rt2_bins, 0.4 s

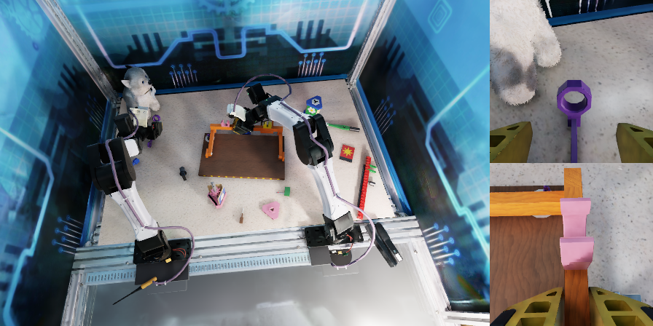R 477 12 57, 12 70 -71, 99 -15 2, 14. L 531 368 64, 84 -20 -50, -23 -97 0, 56. Camera -185 9 982, 46 -2 -89, -9 -100 -2

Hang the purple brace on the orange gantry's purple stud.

0 122 129 146 123 92 127 255 128 128 128 128 128 128 101
